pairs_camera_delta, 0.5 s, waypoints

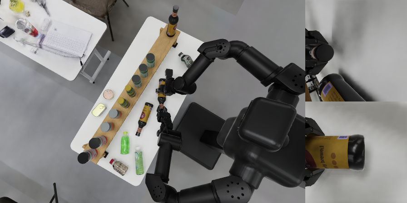R 69 -69 1120, -20 12 97, 98 10 19, 63. L 63 48 1087, -13 -61 78, -96 -12 -25, 30. Camera 1124, 0 -14 -99

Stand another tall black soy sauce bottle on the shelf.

R: position x=+16 y=-41 z=-115 rotation rx=-23.8 ry=-12.8 rz=+16.2 grip=-25 | L: position x=-4 y=-69 z=-163 rotation rx=-23.1 ry=-13.3 rz=+16.5 grip=-22
